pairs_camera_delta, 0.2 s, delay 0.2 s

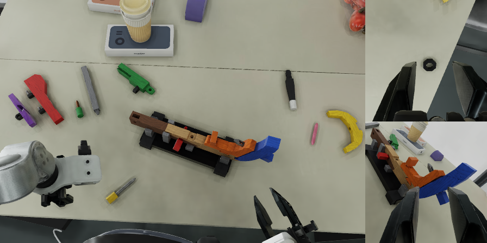R 143 133 534, -40 -80 44, 75 -57 -34, 26. L -222 138 608, 5 45 89, 21 87 -45, 37. Camera 683, 0 -41 -91

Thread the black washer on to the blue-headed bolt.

R: rotation rx=+0.0 ry=+0.0 rz=+0.0 grip=+1 | L: position x=-26 y=+9 z=+11 rotation rx=+0.2 ry=-6.1 rz=-0.2 grip=+1
